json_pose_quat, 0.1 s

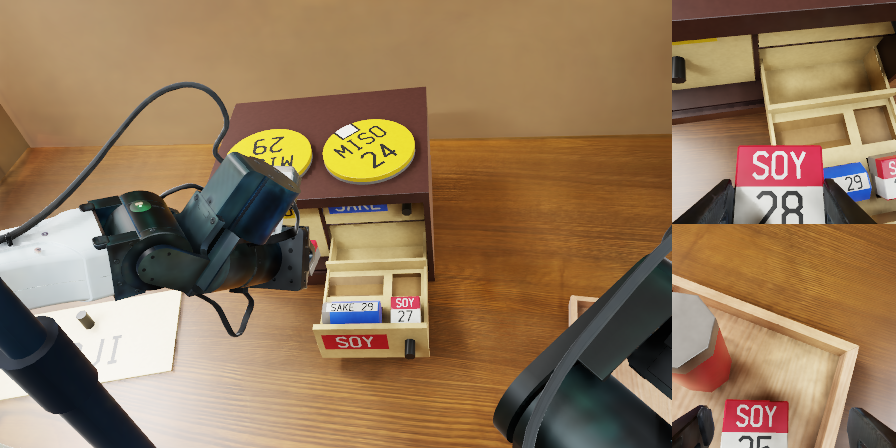R 307 -430 85, 71 10 -70, 26 -96 13, 56. L 310 16 193, 68 -11 -72, -7 -99 8, 37. Camera -116 -201 700, 66 24 -71, 18 -97 -16
{"right": {"position": [0.307, -0.430, 0.085], "rotation": [0.008, 0.910, 0.144, 0.388], "gripper": 0.056}, "left": {"position": [0.310, 0.016, 0.193], "rotation": [0.053, 0.928, -0.019, 0.367], "gripper": 0.037}}

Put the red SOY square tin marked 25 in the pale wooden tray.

{"right": {"position": [0.307, -0.432, 0.096], "rotation": [0.023, 0.907, 0.145, 0.394]}, "left": {"position": [0.323, -0.009, 0.184], "rotation": [0.051, 0.927, 0.023, 0.370], "gripper": 0.000}}
